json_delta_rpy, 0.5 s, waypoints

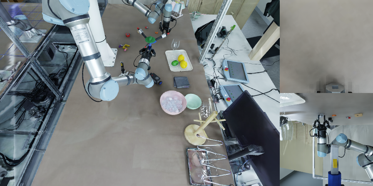R 463 -167 269, 20 98 2, -98 20 0, 20. L 643 404 22, 1 0 -100, 84 -53 1, 46. Camera 439 -1150 1009, -3 58 -82, 100 6 0

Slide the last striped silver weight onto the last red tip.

{"right": {"position": {"x": 0.2, "y": -0.1, "z": -0.1}, "grip": 0.00}, "left": {"position": {"x": 0.1, "y": -2.2, "z": -2.9}, "rotation": {"roll": -0.1, "pitch": 0.0, "yaw": -0.1}}}
